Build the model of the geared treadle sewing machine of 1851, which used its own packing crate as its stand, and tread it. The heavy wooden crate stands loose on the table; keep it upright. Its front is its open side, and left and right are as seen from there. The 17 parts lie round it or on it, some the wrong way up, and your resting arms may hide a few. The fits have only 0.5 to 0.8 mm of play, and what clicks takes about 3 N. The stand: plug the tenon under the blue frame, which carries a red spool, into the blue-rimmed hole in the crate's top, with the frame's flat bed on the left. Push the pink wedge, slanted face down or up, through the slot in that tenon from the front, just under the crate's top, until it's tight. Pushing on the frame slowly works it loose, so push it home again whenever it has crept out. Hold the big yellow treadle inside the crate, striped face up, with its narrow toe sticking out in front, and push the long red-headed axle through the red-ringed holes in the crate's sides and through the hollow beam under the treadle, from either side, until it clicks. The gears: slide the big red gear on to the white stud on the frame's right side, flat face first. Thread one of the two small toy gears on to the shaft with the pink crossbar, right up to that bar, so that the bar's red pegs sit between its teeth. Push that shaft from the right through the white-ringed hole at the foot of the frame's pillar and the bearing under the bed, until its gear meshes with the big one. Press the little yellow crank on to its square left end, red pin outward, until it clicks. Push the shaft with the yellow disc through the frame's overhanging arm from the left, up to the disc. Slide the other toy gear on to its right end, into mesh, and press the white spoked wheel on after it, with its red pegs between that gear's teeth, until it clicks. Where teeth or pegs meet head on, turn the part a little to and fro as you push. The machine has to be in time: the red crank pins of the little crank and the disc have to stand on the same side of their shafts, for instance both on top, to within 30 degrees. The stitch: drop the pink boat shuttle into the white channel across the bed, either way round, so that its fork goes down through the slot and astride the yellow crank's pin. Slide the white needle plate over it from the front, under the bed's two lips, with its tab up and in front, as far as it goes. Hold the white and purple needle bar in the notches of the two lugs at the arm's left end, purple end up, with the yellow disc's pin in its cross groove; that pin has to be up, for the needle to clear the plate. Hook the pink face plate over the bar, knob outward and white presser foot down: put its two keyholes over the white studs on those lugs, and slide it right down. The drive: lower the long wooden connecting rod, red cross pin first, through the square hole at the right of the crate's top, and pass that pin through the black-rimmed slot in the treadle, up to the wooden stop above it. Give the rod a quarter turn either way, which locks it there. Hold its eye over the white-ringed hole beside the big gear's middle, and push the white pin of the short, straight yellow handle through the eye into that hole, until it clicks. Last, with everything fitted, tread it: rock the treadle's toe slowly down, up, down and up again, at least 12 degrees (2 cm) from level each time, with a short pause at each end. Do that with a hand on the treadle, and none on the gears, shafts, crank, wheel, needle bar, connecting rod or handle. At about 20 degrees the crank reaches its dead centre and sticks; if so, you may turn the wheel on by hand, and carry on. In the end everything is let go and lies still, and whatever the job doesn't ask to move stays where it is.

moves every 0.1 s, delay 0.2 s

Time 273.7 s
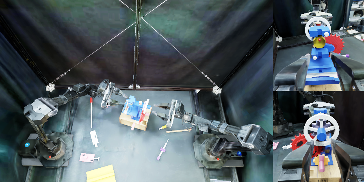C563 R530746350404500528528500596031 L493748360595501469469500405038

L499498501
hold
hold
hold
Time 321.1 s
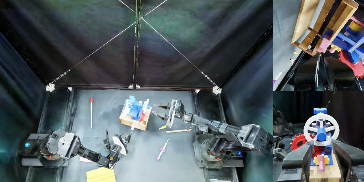C563 R530746350404500528528500596031 L502787328550524583468416543000

L502499505
L502499505
L502499504
L501499504
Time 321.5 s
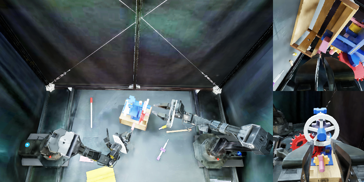C563 R530746350404500528528500596031 L502787330550524583469415543000

L501499504
L501499504
L500498504
L500499504
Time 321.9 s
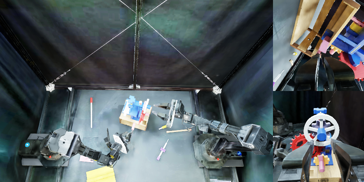C563 R530746350404500528528500596031 L503787330551524583469415544000

L500499504
L500500500500500500500
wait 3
L500500501
L500500502
L500499503500499499500
L500499504
L500499504
L500499504
L500499504
L500499504
L500500504
L500500503
L500499503
L500499503
L500499503
L500499503
L496500495
L493502488500500501500
L491503484
L492504479501502502500
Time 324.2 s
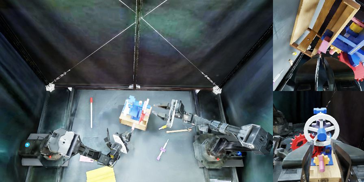C563 R530746350404500528528500596031 L502787331550524583468416543000

L495502476500503501500
L498501477500503501500
L500501478499503500500
L500500479
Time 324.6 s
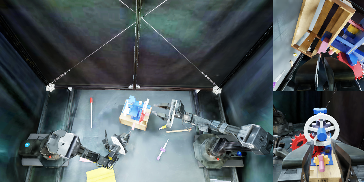C563 R530746350404500528528500596031 L500787328549523584468415542000

L501499479
L502499478
L503499480
L504498483499503499500
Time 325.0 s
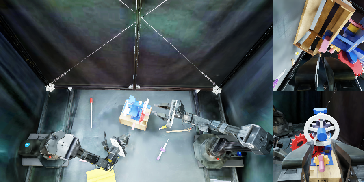C563 R530746350404500528528500596031 L499788326549524584468415543000

L504498485
L504498486
L504499486
L504498486
L503499488
